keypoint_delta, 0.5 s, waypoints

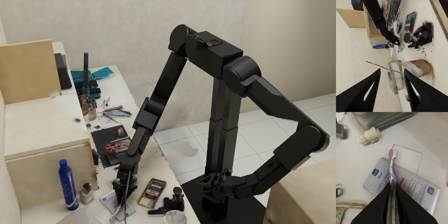R -211 1237 1081, -21 79 -58, -94 1 34, 16. L 130 1046 991, -89 34 30, 32 94 -11, 54. Base. Camera 1261, 0 56 83, 100 0 0

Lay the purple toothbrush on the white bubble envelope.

R498501502483500506512500496 L500500500499496500501504500 B500500500
